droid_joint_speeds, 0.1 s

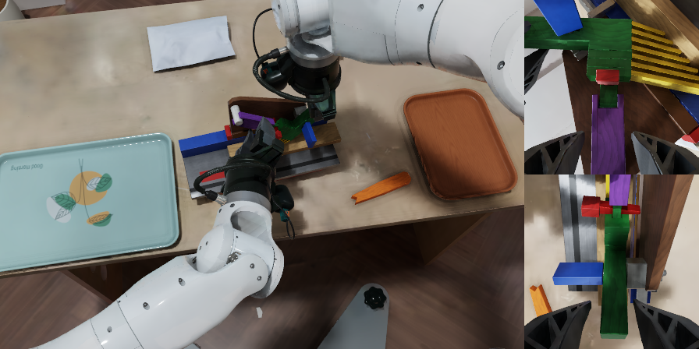R joints 14 -80 -44 -59 44 28 65, 522 -112 148, 0 -9 -100, 99 12 -1, 31. L joints 65 -61 -23 -102 96 36 -39, 501 -2 141, 95 -21 -24, -7 60 -80, 35. Camera 87 43 824, 43 -6 -90, -14 -99 0

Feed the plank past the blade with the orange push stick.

[0.26, 0.09, 0.01, -0.15, 0.02, 0.01, 0.16, 0.58, 0.00, 0.00, 0.00, 0.00, 0.00, 0.00, 0.00, 0.55]
